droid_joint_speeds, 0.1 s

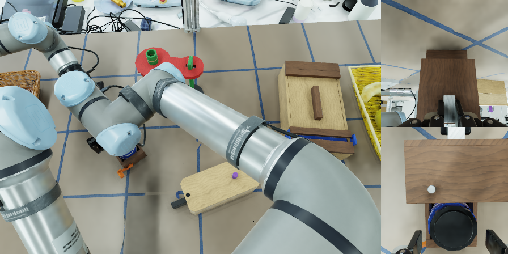R joints 133 -48 68 -111 -91 7, 458 241 103, 0 0 -100, 59 -81 0, 77. L joints -74 -140 -60 -131 73 -10, 556 313 118, -72 -52 -46, 58 -81 -1, 15. Camera 174 -3 817, 41 3 -91, -3 -100 -4

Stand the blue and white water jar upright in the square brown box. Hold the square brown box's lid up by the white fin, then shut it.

[-0.18, -0.15, 0.14, 0.01, 0.00, -0.18, 0.12, 0.00, 0.00, 0.00, 0.00, 0.00, 0.00, 1.00]
